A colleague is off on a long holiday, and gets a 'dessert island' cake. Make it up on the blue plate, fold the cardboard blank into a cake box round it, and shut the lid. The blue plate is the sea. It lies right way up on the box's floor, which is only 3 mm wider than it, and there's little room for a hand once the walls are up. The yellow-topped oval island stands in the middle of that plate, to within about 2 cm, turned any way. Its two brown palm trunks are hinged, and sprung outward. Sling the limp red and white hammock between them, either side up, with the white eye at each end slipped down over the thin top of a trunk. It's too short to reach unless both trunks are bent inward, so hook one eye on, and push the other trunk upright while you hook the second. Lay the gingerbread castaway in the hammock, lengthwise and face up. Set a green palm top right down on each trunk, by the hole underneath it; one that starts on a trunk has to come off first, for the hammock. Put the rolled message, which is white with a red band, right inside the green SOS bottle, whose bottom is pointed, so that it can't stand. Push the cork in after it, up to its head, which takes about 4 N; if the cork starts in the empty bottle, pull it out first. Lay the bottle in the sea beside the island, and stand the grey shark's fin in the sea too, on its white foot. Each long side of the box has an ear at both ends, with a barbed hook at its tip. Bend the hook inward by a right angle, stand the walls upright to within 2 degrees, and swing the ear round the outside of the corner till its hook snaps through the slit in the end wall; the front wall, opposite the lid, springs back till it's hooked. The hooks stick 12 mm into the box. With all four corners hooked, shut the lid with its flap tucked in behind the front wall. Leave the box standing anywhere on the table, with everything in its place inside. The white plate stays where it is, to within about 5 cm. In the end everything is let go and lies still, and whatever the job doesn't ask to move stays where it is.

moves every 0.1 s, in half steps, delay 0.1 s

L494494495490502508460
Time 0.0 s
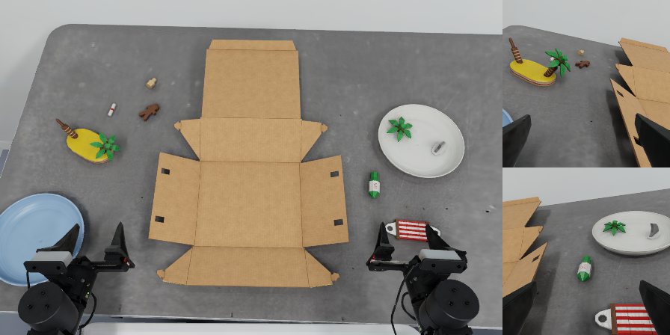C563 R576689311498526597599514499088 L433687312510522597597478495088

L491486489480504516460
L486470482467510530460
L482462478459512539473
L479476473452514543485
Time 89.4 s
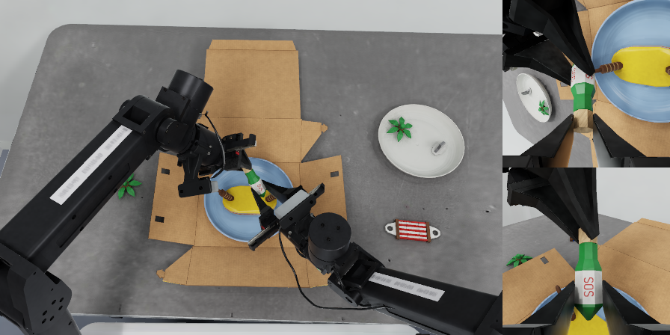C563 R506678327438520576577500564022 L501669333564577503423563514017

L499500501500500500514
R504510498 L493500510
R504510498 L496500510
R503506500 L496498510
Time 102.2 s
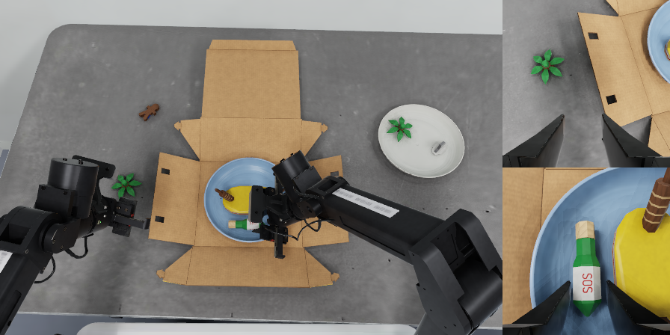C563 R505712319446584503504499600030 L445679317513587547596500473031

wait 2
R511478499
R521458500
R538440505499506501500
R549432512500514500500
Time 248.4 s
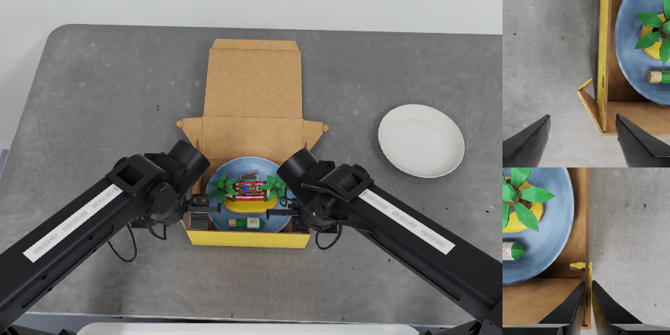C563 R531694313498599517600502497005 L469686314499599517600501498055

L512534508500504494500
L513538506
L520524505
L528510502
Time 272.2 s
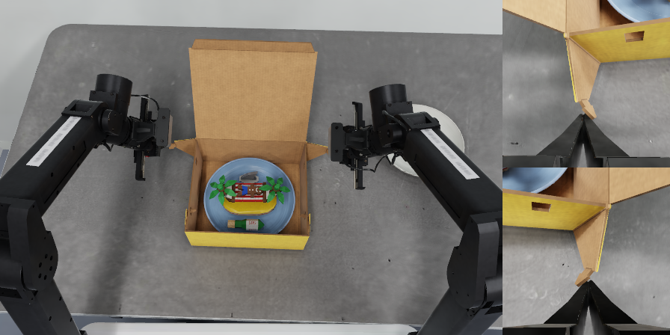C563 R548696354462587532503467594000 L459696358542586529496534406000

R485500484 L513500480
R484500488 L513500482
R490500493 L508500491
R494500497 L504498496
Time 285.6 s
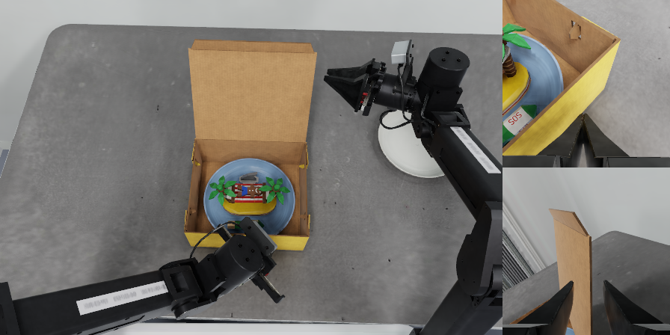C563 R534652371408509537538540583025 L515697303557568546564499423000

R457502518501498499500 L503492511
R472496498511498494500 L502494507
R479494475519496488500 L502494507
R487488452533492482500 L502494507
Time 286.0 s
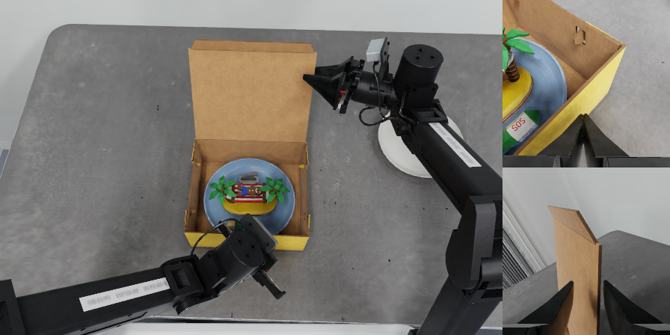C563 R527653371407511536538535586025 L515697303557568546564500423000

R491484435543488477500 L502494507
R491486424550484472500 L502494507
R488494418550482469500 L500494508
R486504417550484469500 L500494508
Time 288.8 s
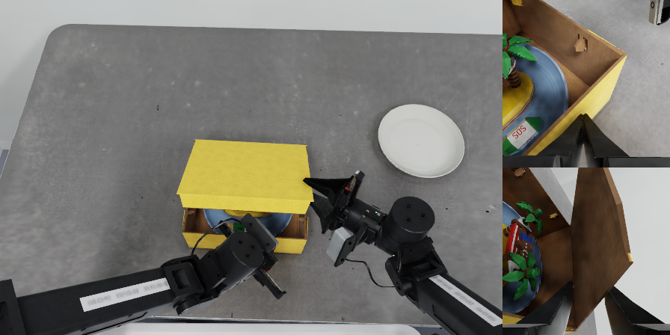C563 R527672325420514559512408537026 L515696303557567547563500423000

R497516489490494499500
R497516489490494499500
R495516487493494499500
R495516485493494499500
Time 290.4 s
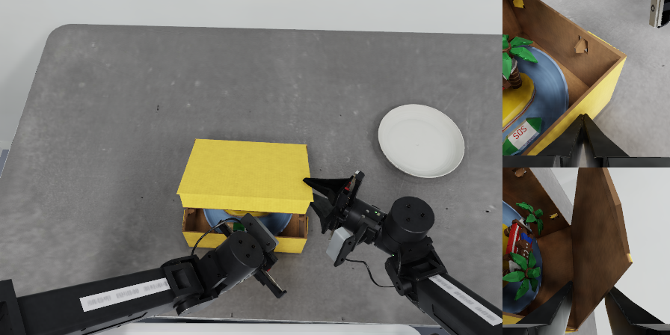C563 R527671326420515559511408538012 L515695304557566549565501424000

R499500501468490487487 L477456457
R502500504475492488500 L459448462492506503500
R503500503487496494500 L444434478490506505500
L439432487489508506500
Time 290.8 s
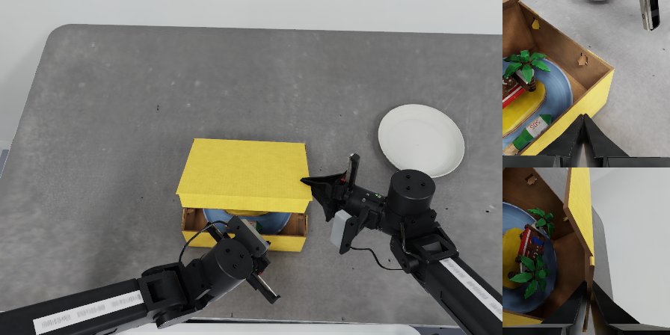C563 R526670327419529550503415553002 L509681301557563553567501426000

L436432487490510508500
L436432485490512508500
L438432484490512508500
L438432484490512508500
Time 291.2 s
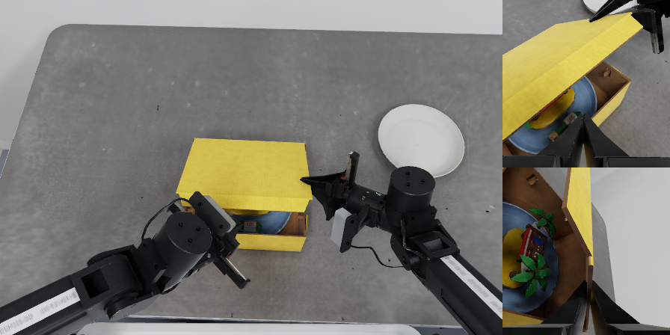C563 R526670327419529550503416553002 L496663304556563554568502427000

L456452501490512508500
L473474518489514506500
L491498522490516505500
L505510515492516503500
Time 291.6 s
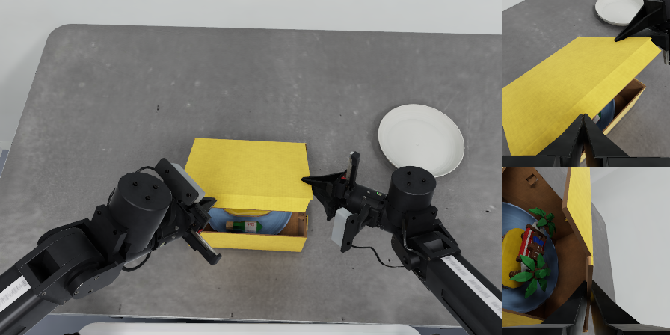C563 R526670327419529550503416554002 L488654311555565553568503426000

L511510497492514500500
L511508485493512499500
L510506480493510499500
L510506480493510499500
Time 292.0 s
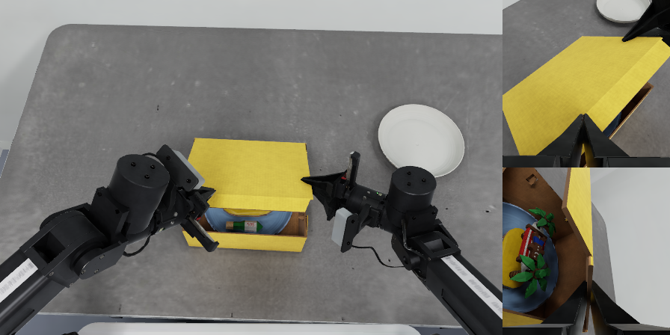C563 R526670327419529550503416554002 L488654313555566551566503425000

L510506480493510499500
L510508480493510499500
L510508480493510499500
L510506480493510499500
L510508480493510499500
L509508478493510499500
L509508478493510499500
L509508478493510499500
L510508480490510499500
L510508480490510499500
L506508484494506500500
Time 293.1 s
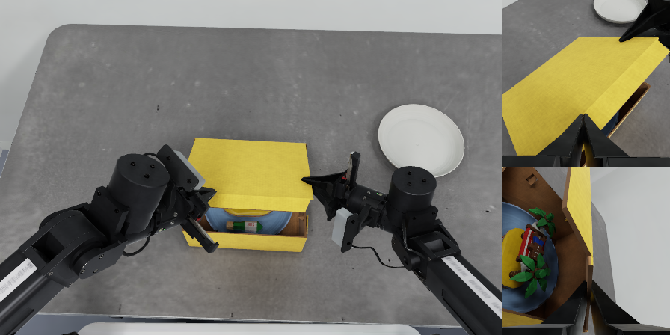C563 R526670327419530550503416554002 L489654313556566550565502424000

L505506486494506500500
L504506487496504499500
L504508487494504500500
L504508487494504500500
L504508487494506500500
L504508487494506500500
L504508487494506500500
L505508486494506500500
L505508486494506500500
L505508486494506500500
L506508487494506500500
L504508487494506500500
L504508490
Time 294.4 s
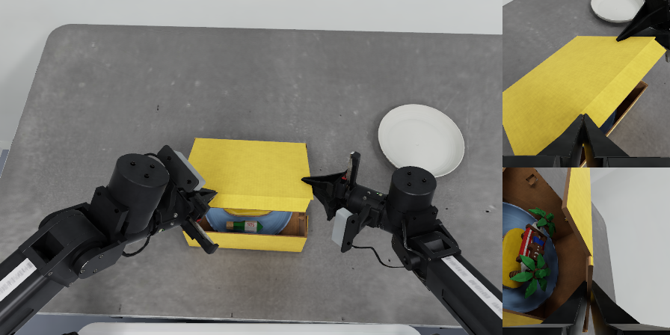C563 R526670327419530551503416554002 L489654312557566549564502423000

L504506490
L502506491
L502506491
L504506490
L504506490
L502506491
L502506491
L502506491
L502506491
L502506491
L504506490
L504506490
L501504493
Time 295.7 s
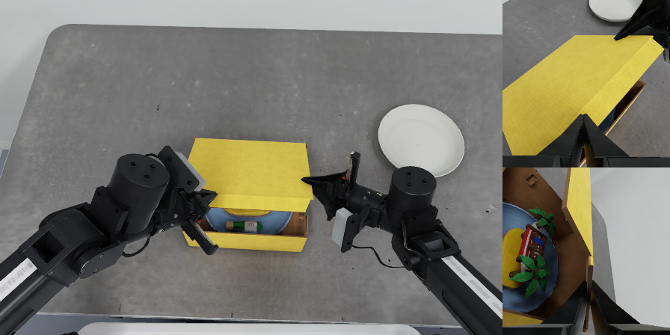C563 R526670327419530551503416554002 L489654312557566548564501423000

L503504494
L503504494
L503504494
L503504494
L501504496
L501504496
L503504494
L503504494
L503504494
L503504494
L503504494
L503518494
L501534493
L503536494
L504528496
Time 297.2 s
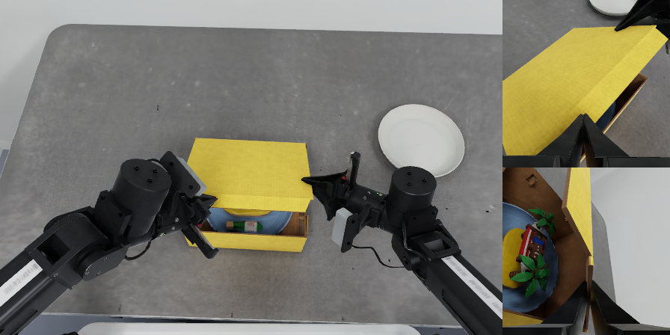C563 R526670327419530551503416554002 L489659311556568547563501423000

L504526501
L503528503
L500532506
L499532510
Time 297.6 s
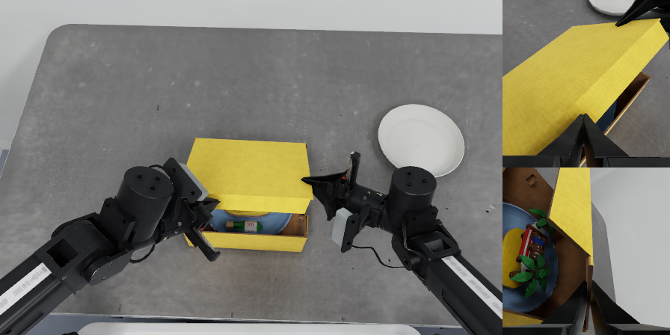C563 R526670327419530551503416554002 L490662312558566548563501422000

L501530514
L499524518
L497514506
L494506495
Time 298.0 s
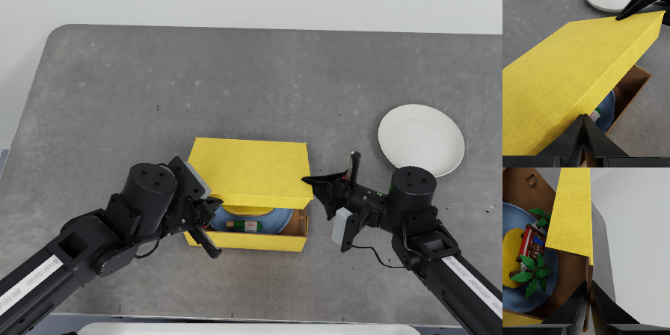C563 R527670327419530551503416554002 L491666313560566545561499421000

L492498473501494501500
L492494458
L480484454
L466476458
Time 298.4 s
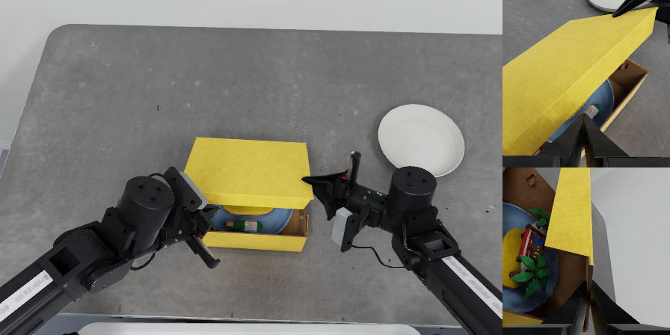C563 R527670327419530551503416554002 L489664307559565547562501422000

L463478466
L469480474
L482490487
L493496493
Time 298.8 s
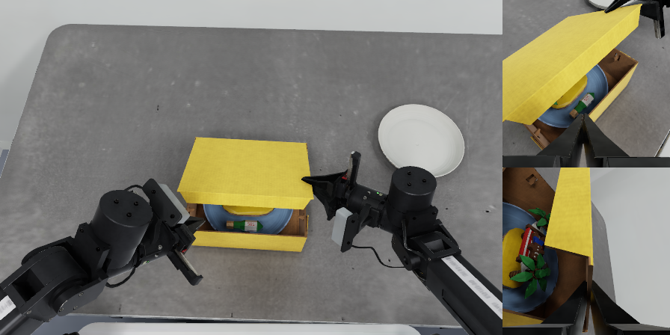C563 R527670327419530551503416554002 L483660302558566548563501423000

hold
hold
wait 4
R499500499500500500520 L511494521
R499500499500500500520 L522488544
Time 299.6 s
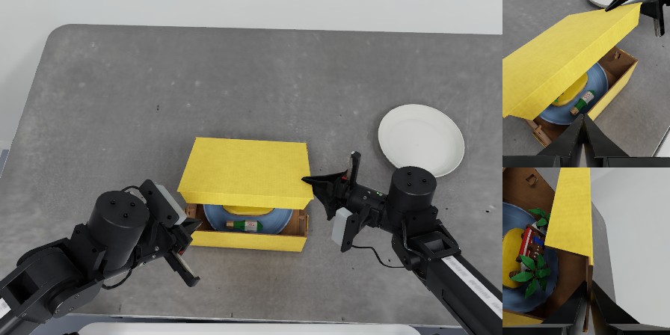C563 R527670327419530551503416554005 L483659303557567548564501423000

R500498500500500500514 L537488569
R500490506 L546490583
R502488507506502500500 L548496584
R500486508507502501500 L546504577501506499500
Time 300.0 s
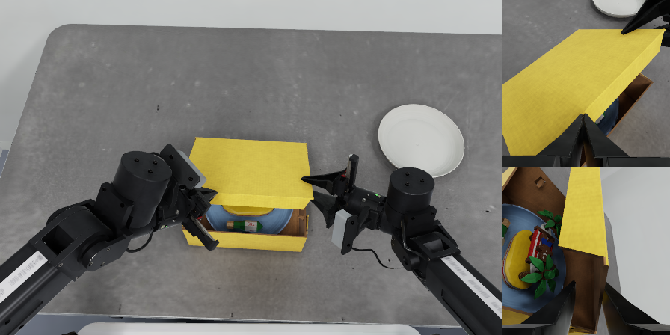C563 R526672326419532549502418557021 L491658318556567548564500423000

R521480495507502501500 L530520541
R543472482507502501500 L517532511
R561462469 L508534488
R568458462 L504534484
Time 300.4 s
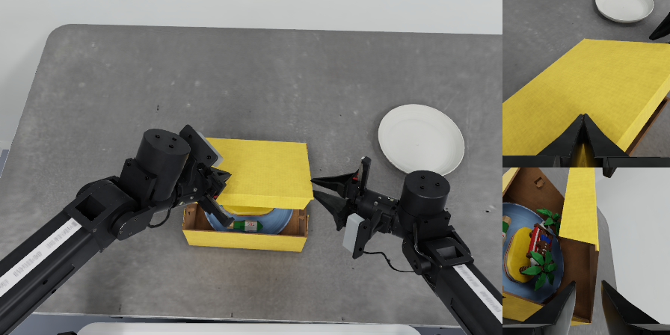C563 R534668322419530550503416555021 L494663323557567547563500422000

R552464469 L502534483
R536472476 L502548477
R518482489 L499562472
R507488498 L497564470494500503500
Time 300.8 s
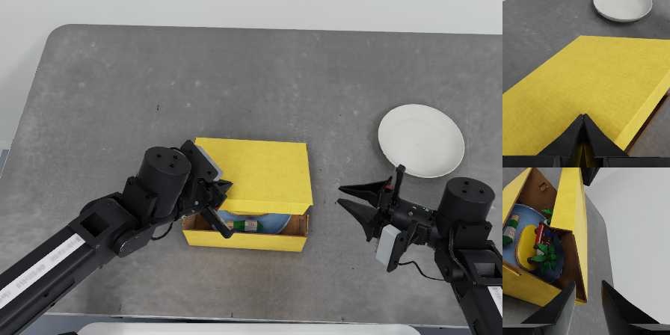C563 R541664317418530549503417555021 L495667321559564549563502422000

R503492506 L498564476494500503500
R505490507 L498564479494500503500
R505490507 L496558480493502505500
R503492506 L495556482492502506500
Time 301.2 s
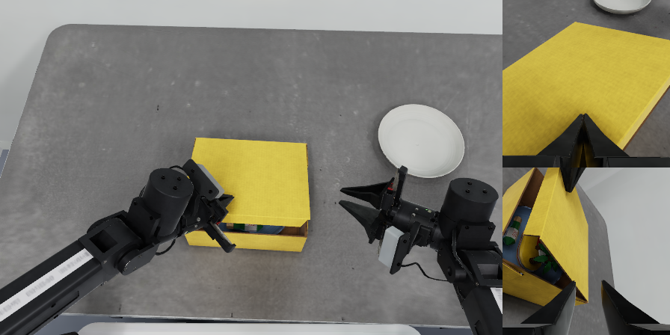C563 R541664316418530549502417556021 L495675318559563550563502423000

R502492507 L495556482492502506500
R502490507 L495558482492500506500
R502490507 L494558483492500506500
R502490507 L494558486492500506500
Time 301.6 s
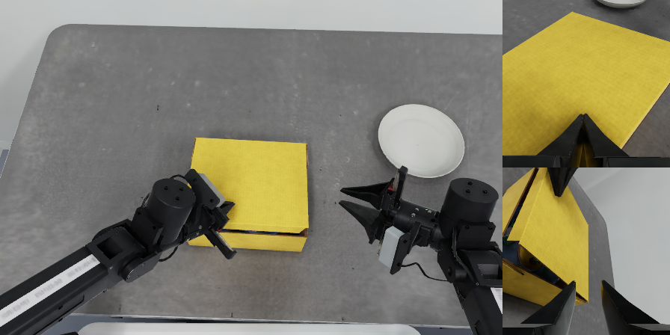C563 R541664316418530549502417556021 L495680317560562550563502423000

R502490507 L492558488492502506500
R502490507 L492558488492502506500
R503492506 L491562483489502509500
R503496506 L488568481488502510500
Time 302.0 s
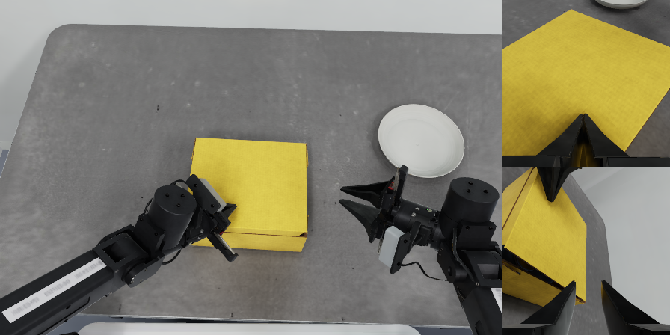C563 R541663317418530550502416554021 L497683318562559552563502423000

R502498504 L484568480485500513500
L481566477482500516500
L478566474481500518500
L477566471481502518500
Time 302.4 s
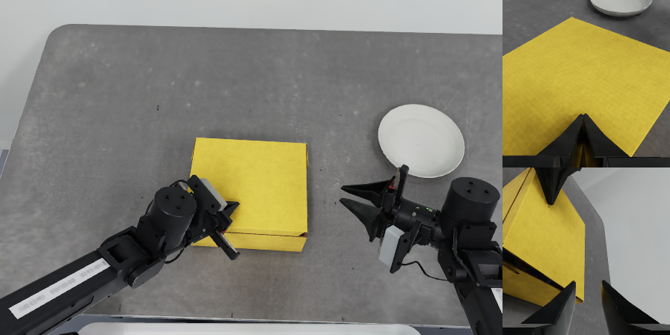C563 R541663317418530550502416554021 L497683319563556554563503423000

L477566471481502518500
L476566473480500519500
L476566473480500519500
L476566473480500519500
L477566471480502519500
L477566471481502518500
L477542471480500516540
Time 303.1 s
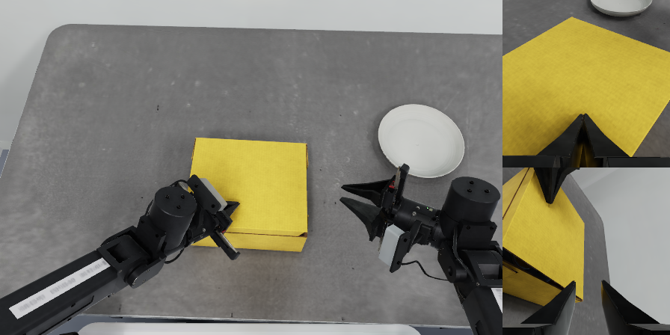C563 R542662317419530550502416554021 L497683319563556554563503423000

L476520473481500518540
L471496460480504516539
L471472457484504512520
L463454458489504506507
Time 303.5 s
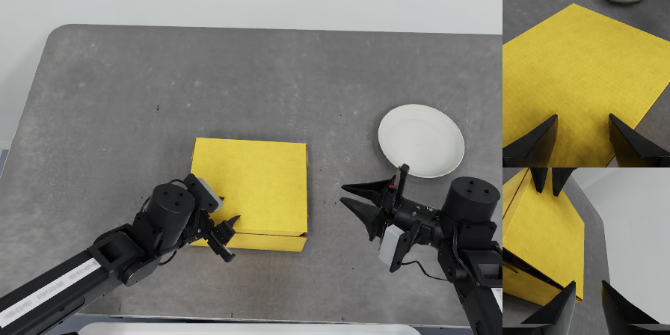C563 R542662317419530550502416554021 L493680315558565549564501423048

L457446461
L464460465
L472474474
L487492485
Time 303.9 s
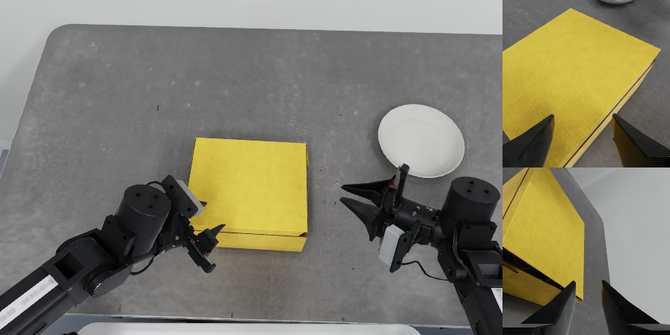C563 R542662317419530550502416554022 L486670308558566547563500422048

L495500493
hold
hold
hold
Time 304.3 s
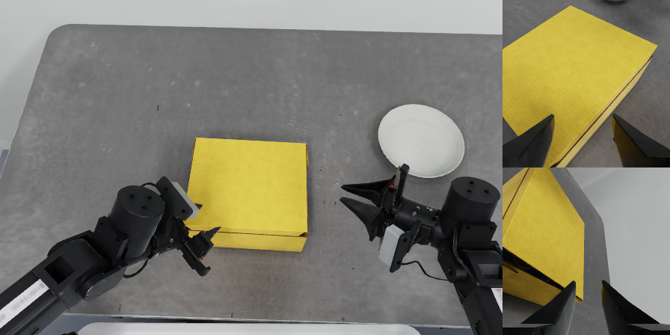C563 R542662317419530550502416554022 L486670308558567547563500422048

R487506499486510503478 L501502499500500500460
R472514498475520507478 L501500499500500500460
R456522498458532513491 L502518491500500500465
R449528502447544517500 L505536483500500500485
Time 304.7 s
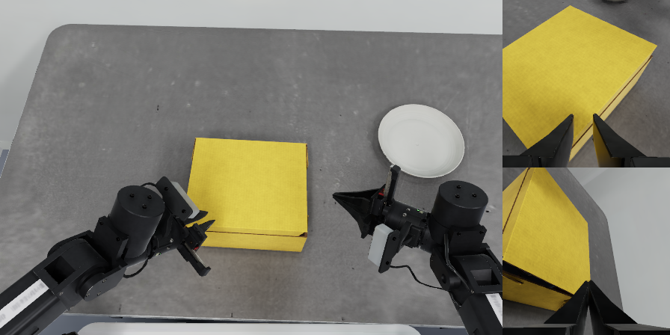C563 R537664317422533552508422562000 L486670308558567547563500422008

R445530504441550517500 L506552476
R446530505440552518500 L507554474
R446530505440552518500 L506550487
R446530502440552518500 L506546500
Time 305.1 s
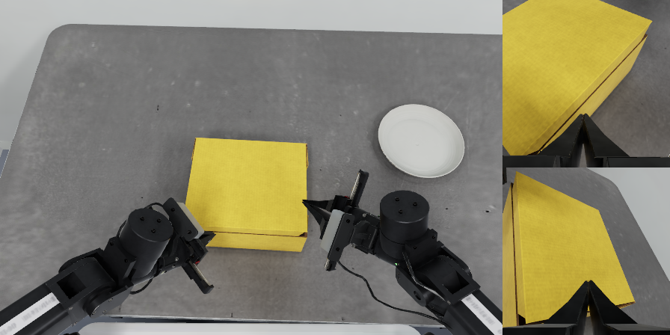C563 R525670316433547558534450580000 L487680302558567545561500421000

R445530501440552518500 L505534515
R443530500440550518500 L503524527
R453530498450544516500 L503510527
R464530497460536515500 L504504517
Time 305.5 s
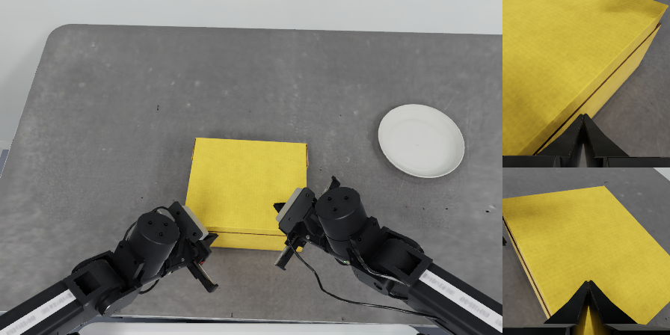C563 R513676315444562555561486578000 L488686305558567547563500422000

R481532497476522508500 L503500511
R491536498489512503500 L503498514
R497532500 L503496511
R499524501 L502496507
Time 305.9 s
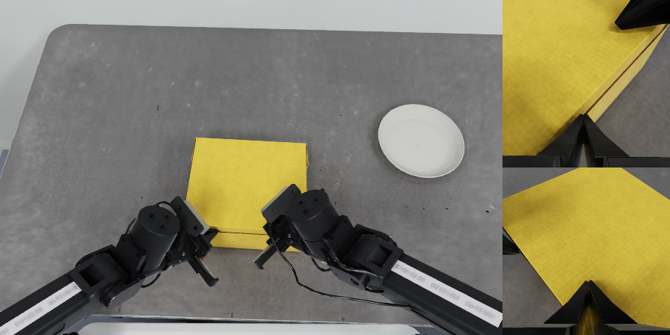C563 R509683314448568552571501570000 L488687307558568545562499421000

R500524500 L502494504
R504532496 L502494504
R505530494 L502494504
R508526491495498493500 L502496504
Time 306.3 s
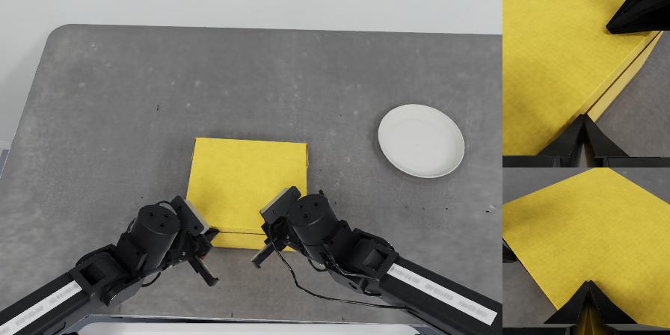C563 R508683315446564555572501570000 L488687307558567545562499421000

R509526490494498492500 L502496504
R509526490494498492500 L502496504
R509526490494498492500 L500496506
R511526491494498492500 L500496506
R509526490494498492500 L502496504
R509526490495498490500 L502496504
R512526490495498490500 L502496504
R512526490494498492500 L502496504
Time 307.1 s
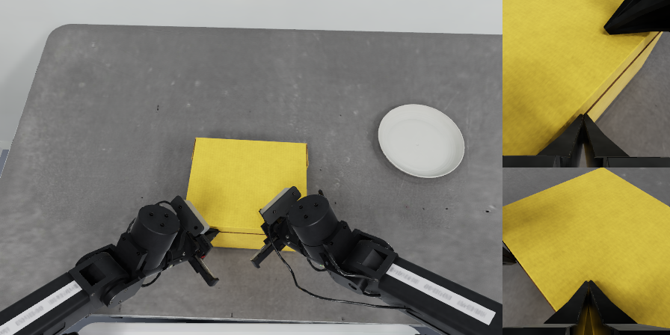C563 R508683315446563555572501570000 L488687307559567545562499421000

R512526490492498490500 L502496504
R509526490492498490500 L500496506
R511526488494498489500 L500496506
R511528488495498490500 L500496506
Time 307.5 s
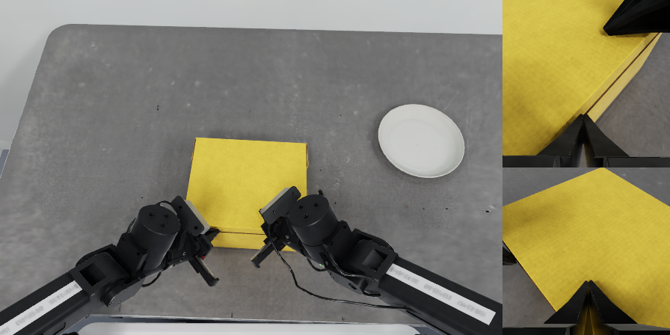C563 R508683315446564555572501570000 L488687307559567545561499421000

R511528488494498492500 L499496504
R511526491492498490500 L499496504
R511526488492498490500 L499496504
R511526488492498490500 L499496504
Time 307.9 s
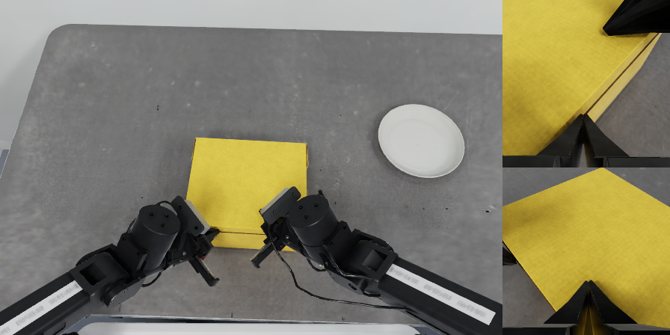C563 R508683315446563555572501570000 L488687307559567545561499421000

R511526488494498492500 L499498504
R511526488494498492500 L499496504
R511526488492498490500 L499496504
R511526488492498490500 L499498504
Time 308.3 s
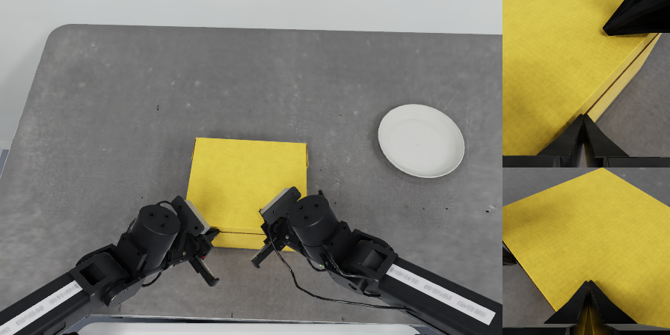C563 R508683315446563555572501570000 L488687307559567545561499421000

R511526488492498490500 L499498504
R512526490494498492500 L499496504
R511528488494498492500 L499496504
R511528488492498490500 L499496507
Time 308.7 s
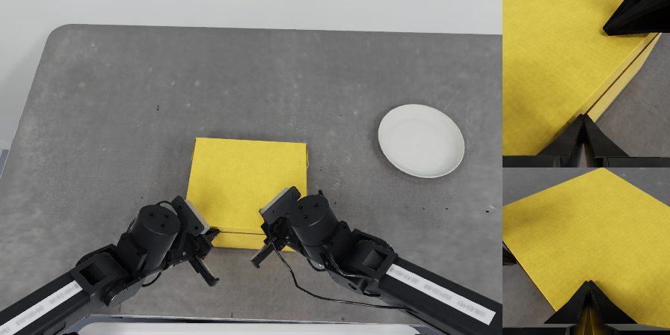C563 R508683315446563555572501570000 L488687307559567545561499421000

R511530488492500490500 L499494513
R511532488492500490500 L498492514
R512534487492498490500 L498492514504498501500
R513536485491498492500 L498492514
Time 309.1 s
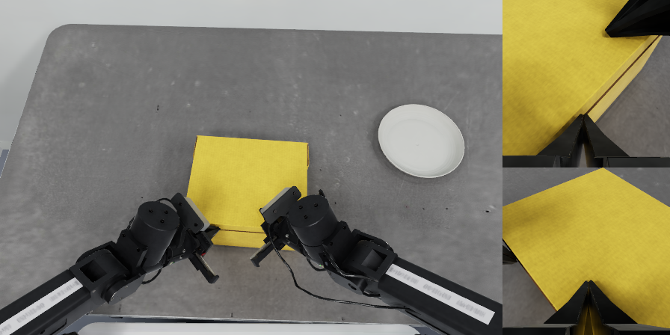C563 R508683316446563556573501569000 L488687308559567545561499421000

R512538484490498491500 L499492516
R511536483488496489500 L499492513
R512538481488496489500 L499494510
R510538480488496489500 L499494507
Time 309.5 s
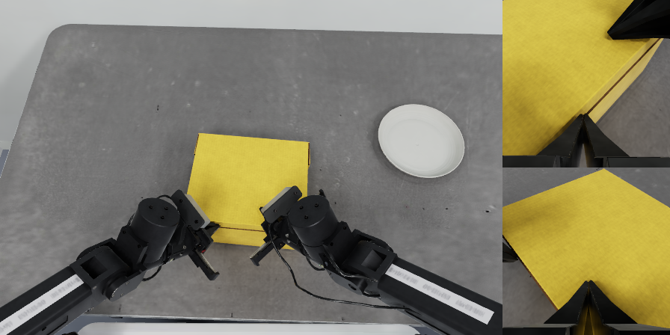C563 R508683316446562557573501568000 L488686309558567545561500421000

R510536480488496489500 L499494507
R510538480488496489500 L499494507
R510538480490496488500 L499494507
R512536481490496488500 L499494507
R513538482490496488500 L499494507
R512538481490496488500 L499496507
R512536481490496488500 L500496506
R512538481490496488500 L500496506
R512538481488496489500 L500496506
R512538481488496489500 L500496506
R510538480488496489500 L499496504
R510536480490494491500 L499496504
R512536478490494491500 L499496504
R510536480490494488500 L499498504
R510538480490494488500 L499496504
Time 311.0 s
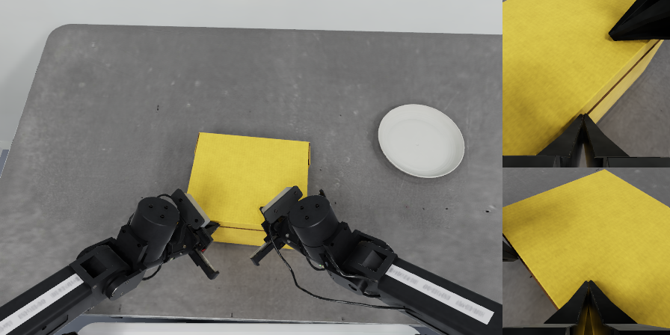C563 R508683316446562557573501568000 L488686310558567546562500421000

R510538480490496488500 L500496503
R510536480488496489500
R512536481490496488500
R513538480490496488500
R508516485490496488515 L498494485
R505494491490496488515 L497490468
R510476495505488486511 L497500456
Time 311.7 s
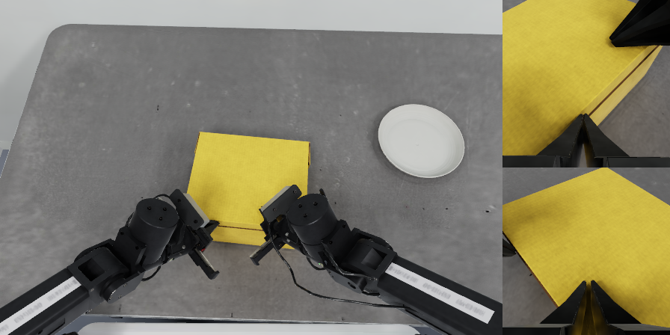C563 R508683316449566555573501568013 L488681310558563551564504423000

R514458499521480486500 L495518446489502503500
R526456502542472481500 L494526456485504505500
R534464501556464478500 L495526473487504505500
R538480500561460475500 L496528478487504505500
